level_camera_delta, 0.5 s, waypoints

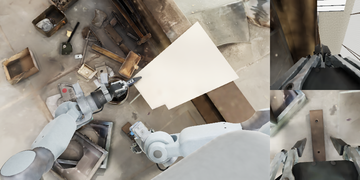R 19 1159 137, -19 96 19, 73 0 69, 71. L 16 989 345, 88 -1 47, 0 -100 0, 4. Camera 1201, 0 96 29, 100 0 0

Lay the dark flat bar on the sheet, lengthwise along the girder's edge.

R498525501501498500496 L500501500500500500496
